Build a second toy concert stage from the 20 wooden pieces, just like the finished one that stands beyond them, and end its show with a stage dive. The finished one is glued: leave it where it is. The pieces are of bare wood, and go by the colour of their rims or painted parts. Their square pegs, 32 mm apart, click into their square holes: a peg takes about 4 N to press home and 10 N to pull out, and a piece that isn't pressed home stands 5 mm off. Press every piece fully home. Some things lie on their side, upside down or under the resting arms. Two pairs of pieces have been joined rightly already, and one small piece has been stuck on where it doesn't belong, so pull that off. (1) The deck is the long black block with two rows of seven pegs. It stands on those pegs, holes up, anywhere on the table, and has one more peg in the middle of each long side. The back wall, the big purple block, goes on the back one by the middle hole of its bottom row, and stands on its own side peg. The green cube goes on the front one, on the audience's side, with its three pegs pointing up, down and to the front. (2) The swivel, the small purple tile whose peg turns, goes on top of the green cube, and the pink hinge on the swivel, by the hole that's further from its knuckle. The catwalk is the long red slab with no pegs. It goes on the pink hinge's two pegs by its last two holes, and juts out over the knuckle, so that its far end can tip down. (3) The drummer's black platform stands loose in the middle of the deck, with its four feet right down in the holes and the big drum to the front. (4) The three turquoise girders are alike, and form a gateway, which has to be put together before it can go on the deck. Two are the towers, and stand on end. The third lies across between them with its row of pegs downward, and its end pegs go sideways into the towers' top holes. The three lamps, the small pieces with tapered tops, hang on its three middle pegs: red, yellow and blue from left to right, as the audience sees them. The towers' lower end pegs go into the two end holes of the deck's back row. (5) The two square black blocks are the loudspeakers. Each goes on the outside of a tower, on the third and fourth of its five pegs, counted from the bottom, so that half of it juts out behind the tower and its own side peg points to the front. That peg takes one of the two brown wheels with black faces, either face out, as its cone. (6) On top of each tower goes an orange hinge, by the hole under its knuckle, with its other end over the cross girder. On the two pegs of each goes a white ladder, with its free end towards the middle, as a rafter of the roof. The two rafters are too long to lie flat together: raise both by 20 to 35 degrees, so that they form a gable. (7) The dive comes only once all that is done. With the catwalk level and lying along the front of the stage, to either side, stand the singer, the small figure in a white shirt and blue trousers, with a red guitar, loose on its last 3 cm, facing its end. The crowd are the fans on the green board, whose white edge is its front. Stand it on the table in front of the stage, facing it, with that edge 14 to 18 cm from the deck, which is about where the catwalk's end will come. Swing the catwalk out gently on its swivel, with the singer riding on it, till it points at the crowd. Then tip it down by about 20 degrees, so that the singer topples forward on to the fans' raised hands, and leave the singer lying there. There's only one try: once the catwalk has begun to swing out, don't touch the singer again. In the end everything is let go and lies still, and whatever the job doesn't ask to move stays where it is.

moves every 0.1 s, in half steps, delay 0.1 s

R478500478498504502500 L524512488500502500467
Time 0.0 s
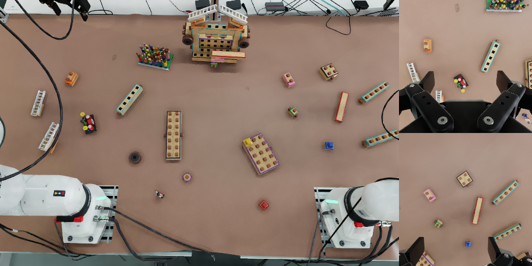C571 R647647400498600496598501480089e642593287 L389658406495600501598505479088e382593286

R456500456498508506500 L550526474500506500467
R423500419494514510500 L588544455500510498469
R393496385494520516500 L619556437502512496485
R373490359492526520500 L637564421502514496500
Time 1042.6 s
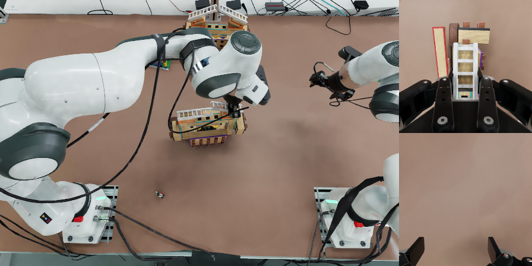C571 R613713369495596526586518451088e711634280 L521698342502600500514500401032e413603293

L496496504
L496496504
L498496504
L498496504
L498496504
L498496504
L498496504
L498498502500500500519
L500498500500500500519
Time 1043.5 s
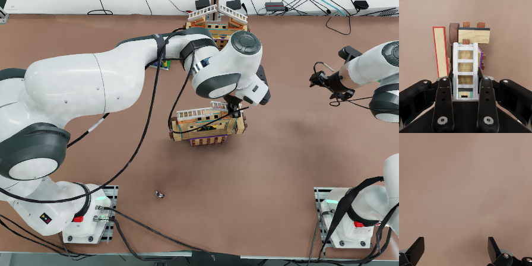C571 R613713369495596526586518451088e711634280 L521698342502600500515500401032e414603292

L502498500500502500519
L502498498500502500512
L502500496
L502500496
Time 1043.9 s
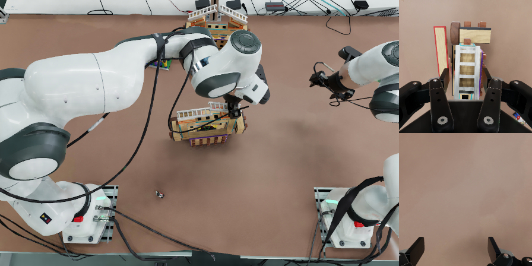C571 R613713369495596526586518451088e711634280 L521698343502600500516500401051e413603292

L502500496
L502500496
L502500496
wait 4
L500492500
L500484500
L502472500
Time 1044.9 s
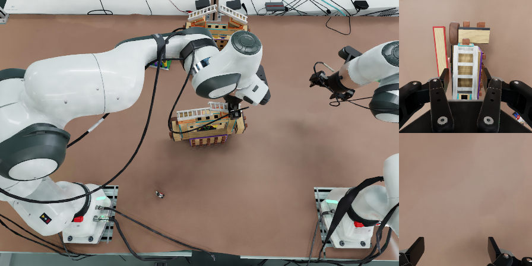C571 R613713369495596526586518451088e711634280 L521698342501600500515500401051e413603292

L502464500
L502460500
L504462500
L504468498
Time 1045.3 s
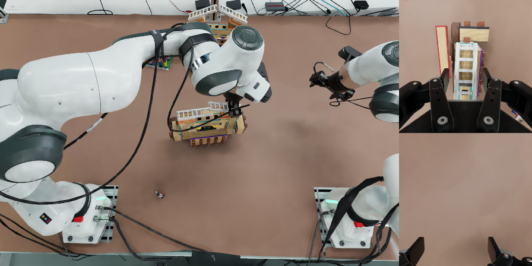C571 R613713369495596526586518451088e711634280 L520693342501600501516501401051e413602291

L504474498
L506480498
L506486496
L506492496
